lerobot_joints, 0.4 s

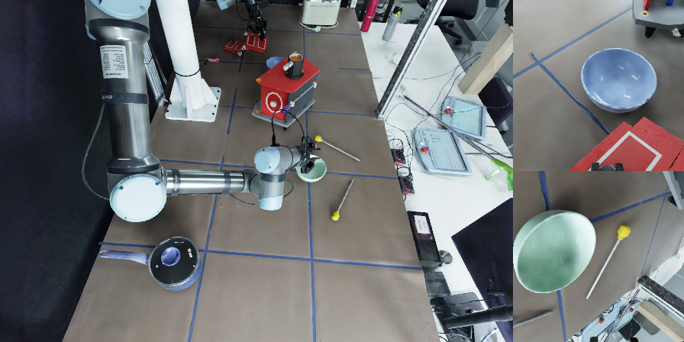R joints 58 -86 82 4 109 266, 593 -459 203, 62 56 -55, -5 72 69, 31. L joints -29 -65 -109 -170 -94 -32, 334 465 134, 38 -42 -82, -71 -71 3, 16. Camera 404 -1125 1024, -3 57 -82, 100 7 1
{"right_j1.pos": 58.3, "right_j2.pos": -86.3, "right_j3.pos": 82.1, "right_j4.pos": 4.3, "right_j5.pos": 109.0, "right_j6.pos": 265.9, "right_grip.pos": 35, "left_j1.pos": -29.1, "left_j2.pos": -65.2, "left_j3.pos": -109.3, "left_j4.pos": -170.0, "left_j5.pos": -94.2, "left_j6.pos": -32.1, "left_grip.pos": 19}

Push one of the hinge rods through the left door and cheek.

{"right_j1.pos": 58.3, "right_j2.pos": -86.3, "right_j3.pos": 82.1, "right_j4.pos": 4.3, "right_j5.pos": 109.0, "right_j6.pos": 265.9, "right_grip.pos": 35, "left_j1.pos": -30.1, "left_j2.pos": -69.1, "left_j3.pos": -107.1, "left_j4.pos": -174.6, "left_j5.pos": -98.4, "left_j6.pos": -25.7, "left_grip.pos": 0}
